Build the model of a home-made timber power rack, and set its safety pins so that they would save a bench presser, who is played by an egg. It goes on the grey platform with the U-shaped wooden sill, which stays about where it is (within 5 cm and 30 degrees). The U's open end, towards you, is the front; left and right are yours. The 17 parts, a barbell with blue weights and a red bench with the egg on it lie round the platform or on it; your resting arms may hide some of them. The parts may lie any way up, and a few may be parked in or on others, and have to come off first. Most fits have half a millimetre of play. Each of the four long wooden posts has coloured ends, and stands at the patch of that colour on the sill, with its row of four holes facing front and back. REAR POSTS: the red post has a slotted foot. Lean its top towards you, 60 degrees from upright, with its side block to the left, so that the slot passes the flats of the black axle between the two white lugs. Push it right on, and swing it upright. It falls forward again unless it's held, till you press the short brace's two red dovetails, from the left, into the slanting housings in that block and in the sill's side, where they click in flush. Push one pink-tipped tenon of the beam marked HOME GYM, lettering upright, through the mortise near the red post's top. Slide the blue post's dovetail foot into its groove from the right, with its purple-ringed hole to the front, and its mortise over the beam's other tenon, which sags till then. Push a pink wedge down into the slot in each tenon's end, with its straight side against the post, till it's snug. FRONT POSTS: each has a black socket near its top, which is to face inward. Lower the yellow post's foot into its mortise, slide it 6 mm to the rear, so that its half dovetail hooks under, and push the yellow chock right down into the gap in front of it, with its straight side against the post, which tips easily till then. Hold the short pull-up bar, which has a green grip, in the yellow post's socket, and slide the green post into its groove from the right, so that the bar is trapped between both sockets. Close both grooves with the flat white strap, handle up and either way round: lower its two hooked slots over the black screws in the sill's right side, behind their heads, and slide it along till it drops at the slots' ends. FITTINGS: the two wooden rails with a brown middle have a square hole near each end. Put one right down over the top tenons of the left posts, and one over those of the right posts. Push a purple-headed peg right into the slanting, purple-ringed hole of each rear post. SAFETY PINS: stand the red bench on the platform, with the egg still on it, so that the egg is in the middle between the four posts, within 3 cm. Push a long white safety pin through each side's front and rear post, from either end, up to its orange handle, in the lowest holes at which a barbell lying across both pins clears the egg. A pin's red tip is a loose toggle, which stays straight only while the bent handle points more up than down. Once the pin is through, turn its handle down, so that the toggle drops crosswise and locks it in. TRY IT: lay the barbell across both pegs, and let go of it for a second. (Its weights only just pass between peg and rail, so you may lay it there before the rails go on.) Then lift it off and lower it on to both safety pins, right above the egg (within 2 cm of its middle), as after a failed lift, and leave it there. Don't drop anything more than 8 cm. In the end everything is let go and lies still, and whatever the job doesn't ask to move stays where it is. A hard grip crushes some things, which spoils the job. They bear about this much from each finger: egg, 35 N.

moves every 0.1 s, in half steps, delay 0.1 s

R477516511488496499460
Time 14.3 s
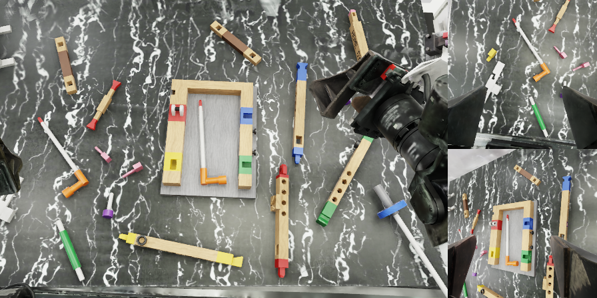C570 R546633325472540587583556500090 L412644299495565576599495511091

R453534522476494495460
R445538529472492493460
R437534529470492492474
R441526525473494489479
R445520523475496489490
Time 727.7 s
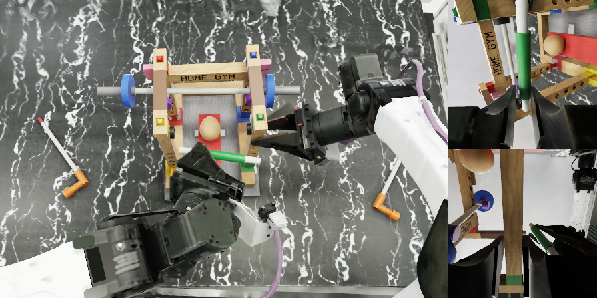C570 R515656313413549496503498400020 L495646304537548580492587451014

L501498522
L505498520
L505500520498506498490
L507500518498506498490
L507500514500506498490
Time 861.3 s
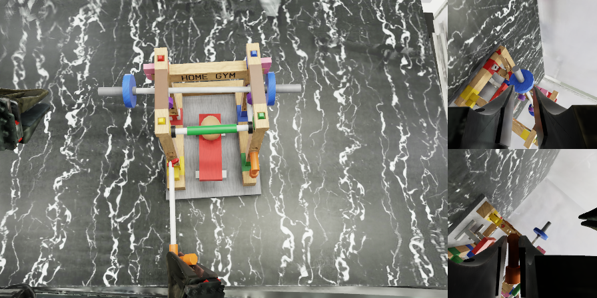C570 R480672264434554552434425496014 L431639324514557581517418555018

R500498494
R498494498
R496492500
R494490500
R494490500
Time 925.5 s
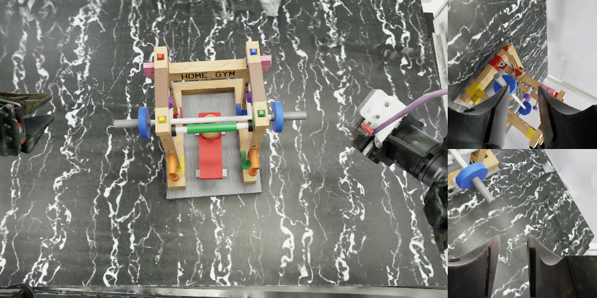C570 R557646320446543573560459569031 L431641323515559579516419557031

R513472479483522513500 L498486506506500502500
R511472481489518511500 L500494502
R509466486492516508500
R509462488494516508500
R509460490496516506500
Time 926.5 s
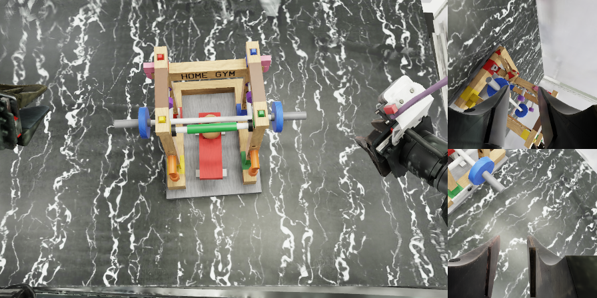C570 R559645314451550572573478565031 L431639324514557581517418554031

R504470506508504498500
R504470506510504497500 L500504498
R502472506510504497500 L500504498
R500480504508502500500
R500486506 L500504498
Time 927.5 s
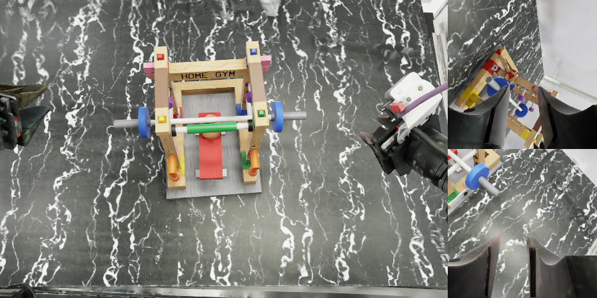C570 R559640314453547575574475562031 L431639324514557581517418554031

hold
R498504500
R498504500
R498504500
hold
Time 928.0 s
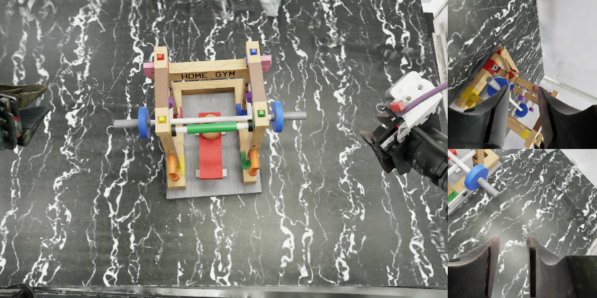C570 R560641315453547575574475562031 L431639324514557581517418554031

hold
hold
hold
hold
hold
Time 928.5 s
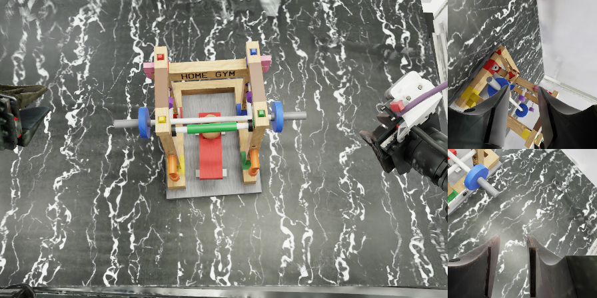C570 R560641315453547575574475563031 L431639324514557581517418555031

hold
hold
hold
hold
hold
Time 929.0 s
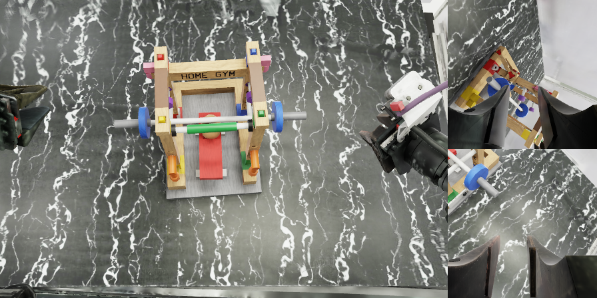C570 R560641315453547575574475562031 L431639324514557581517418555031

hold
hold
hold
hold
hold
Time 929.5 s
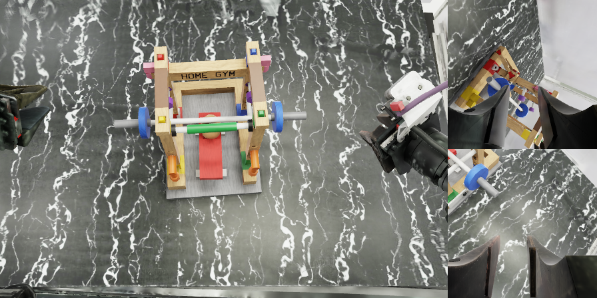C570 R560641315453547575574475562031 L431639324514557581517418555031

done
